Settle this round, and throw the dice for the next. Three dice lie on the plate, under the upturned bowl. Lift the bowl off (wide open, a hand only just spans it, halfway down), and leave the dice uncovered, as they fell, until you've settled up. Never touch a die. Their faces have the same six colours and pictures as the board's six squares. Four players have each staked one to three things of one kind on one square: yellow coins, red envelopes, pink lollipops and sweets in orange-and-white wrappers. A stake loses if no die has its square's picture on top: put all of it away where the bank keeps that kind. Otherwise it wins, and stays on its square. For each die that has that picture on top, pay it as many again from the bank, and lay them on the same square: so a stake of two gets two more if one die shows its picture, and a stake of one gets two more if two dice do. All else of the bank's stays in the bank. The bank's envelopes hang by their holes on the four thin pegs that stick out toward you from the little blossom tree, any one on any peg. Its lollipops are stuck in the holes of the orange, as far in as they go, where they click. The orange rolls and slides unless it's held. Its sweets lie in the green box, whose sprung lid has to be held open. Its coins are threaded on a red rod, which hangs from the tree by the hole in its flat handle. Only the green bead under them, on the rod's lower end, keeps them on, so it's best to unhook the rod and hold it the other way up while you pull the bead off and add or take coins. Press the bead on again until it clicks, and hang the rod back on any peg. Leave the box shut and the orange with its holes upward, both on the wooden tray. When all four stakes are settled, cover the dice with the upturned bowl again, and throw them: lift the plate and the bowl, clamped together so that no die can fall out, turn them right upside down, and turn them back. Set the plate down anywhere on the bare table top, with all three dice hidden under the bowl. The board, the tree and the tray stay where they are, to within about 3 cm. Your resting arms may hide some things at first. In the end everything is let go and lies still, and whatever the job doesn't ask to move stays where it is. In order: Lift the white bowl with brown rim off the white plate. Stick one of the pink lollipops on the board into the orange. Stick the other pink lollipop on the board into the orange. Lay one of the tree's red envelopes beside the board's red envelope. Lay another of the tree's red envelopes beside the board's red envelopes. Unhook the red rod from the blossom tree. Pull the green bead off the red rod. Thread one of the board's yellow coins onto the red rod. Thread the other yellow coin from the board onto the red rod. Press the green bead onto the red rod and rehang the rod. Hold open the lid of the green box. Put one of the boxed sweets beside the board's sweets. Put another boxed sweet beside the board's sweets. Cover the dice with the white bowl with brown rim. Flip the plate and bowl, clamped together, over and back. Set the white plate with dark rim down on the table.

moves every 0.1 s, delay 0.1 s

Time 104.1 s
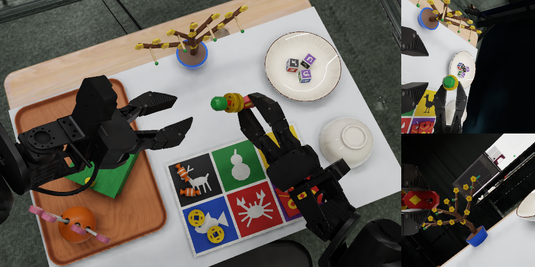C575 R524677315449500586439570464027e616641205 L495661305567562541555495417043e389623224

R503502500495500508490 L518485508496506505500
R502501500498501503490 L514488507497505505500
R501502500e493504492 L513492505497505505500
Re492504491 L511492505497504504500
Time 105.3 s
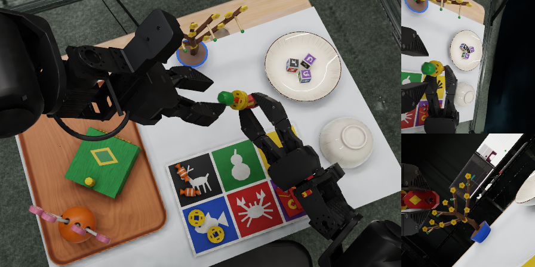C575 R525677315450500586434564461028e613642200 L508654308563575521542489410043e403623254

L497501503
hold
hold
hold
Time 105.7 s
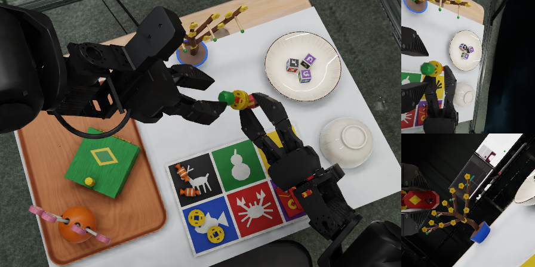C575 R525677315450500586434564461028e613643200 L507654308562575521543490410043e402620255

hold
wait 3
L502503500
L504507501
L507511502499501500500
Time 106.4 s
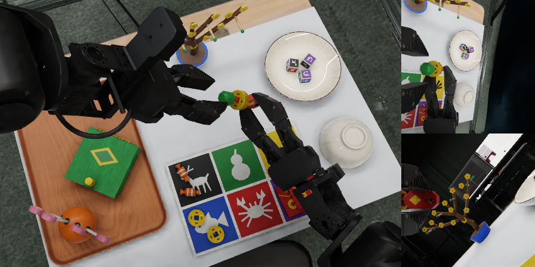C575 R525677315450500586434564461028e612643199 L508655309562575522543490410043e402620256

L508512501e501496504
L507511501e499494504
L502507501
L502505501
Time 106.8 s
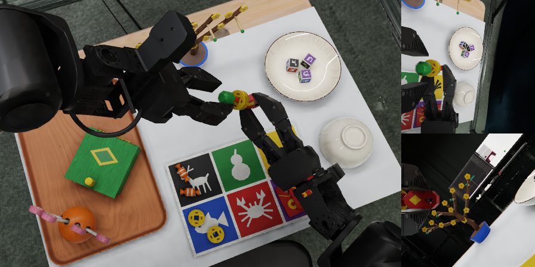C575 R525677315450500586434564461028e612643199 L511659309563575520542489410043e403620257

L503504502
L505505501
L505506501
L503505501e500496503
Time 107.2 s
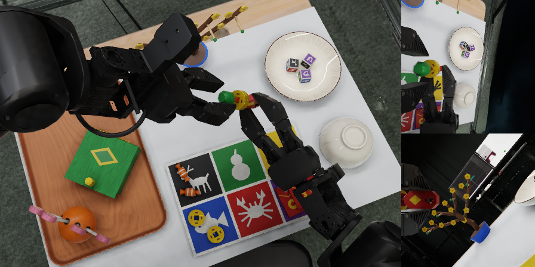C575 R525677315450500586434564461028e612643199 L512661310562575520542490410043e404620257

L502504500e499495503
L502504502
L502502501
hold
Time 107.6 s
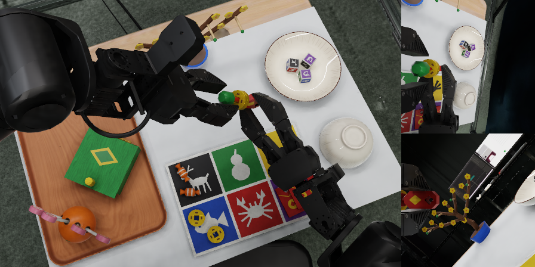C575 R525677315450500586434564461028e612643199 L513663310562576520542489410043e404620258

L500500501500500500460
L500500501500500500460
L500500500500500500469
L500499500500500500477
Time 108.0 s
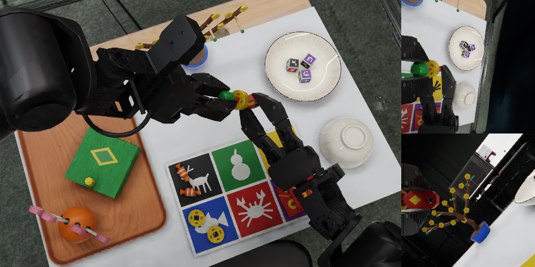C575 R525677315450500586434564461028e612643199 L513663310562576520542489410024e404620258

L500500500500500500477
L500500500500500500477
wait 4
L499498500
L498497500
L495493499
L491489498
L487488497500499501490
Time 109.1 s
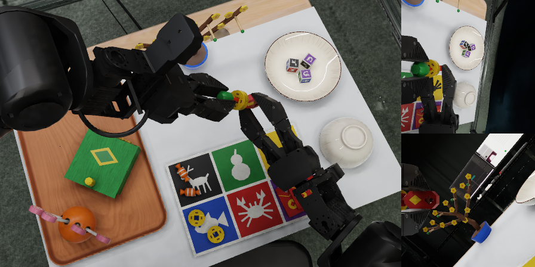C575 R525677315449500586434564461028e612643199 L511660310562576520542489410024e403619258

L485489496499499502490
L484505498498496507490
L484519500496493510490
L487529498493493511490e508495511
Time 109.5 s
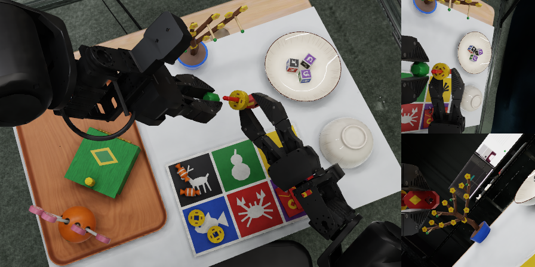C575 R525677315449500586434564461028e612643199 L505662308554582520548489413024e402617258

L487534500493493512490e509492513
L490526501496495510490
L491526500495495509490
L489532500494493511490
